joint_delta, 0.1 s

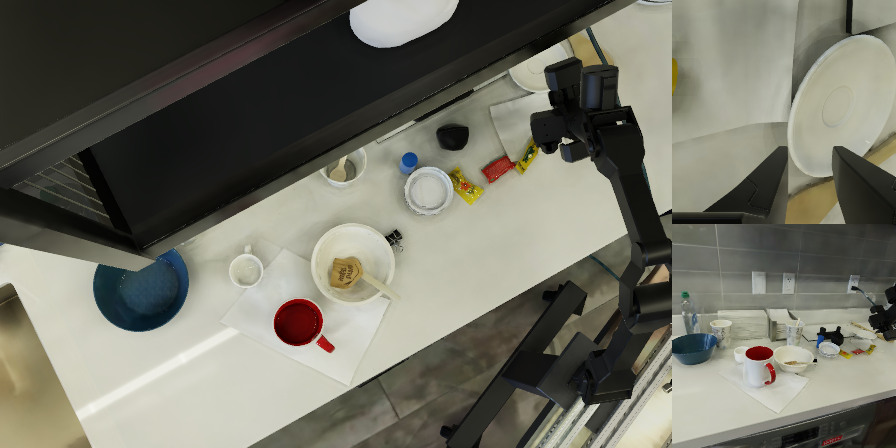R joints -43 119 103 -40 -2 -102, 396 -363 84, 44 -37 -82, 73 -39 56, 19. Camera 466 217 1358, 8 -11 -99, -78 -62 0

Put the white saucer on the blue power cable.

R501490490506499503499
